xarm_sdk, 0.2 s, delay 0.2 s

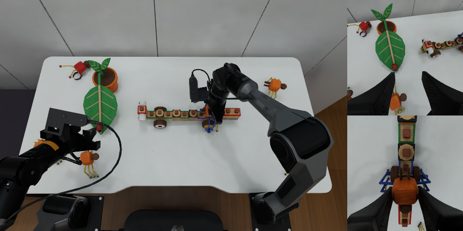R 325 -154 111, -2 1 -100, 100 1 -2, 43. L 212 248 233, 62 -22 -75, -25 -96 8, 46. Camera -1 -1 854, 38 -1 -93, -2 -100 1
right.set_servo_cartesian([325.5, -153.8, 110.9, -179.1, -0.4, 90.6])
right.set_gripper_position(368)
left.set_servo_cartesian([211.9, 248.5, 233.3, 174.2, -40.9, -10.8])
left.set_gripper_position(394)

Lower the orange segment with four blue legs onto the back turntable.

right.set_servo_cartesian([326.5, -153.8, 108.6, -179.2, -0.4, 90.7])
right.set_gripper_position(0)
left.set_servo_cartesian([214.9, 248.8, 239.1, 175.3, -42.3, -12.0])
left.set_gripper_position(395)
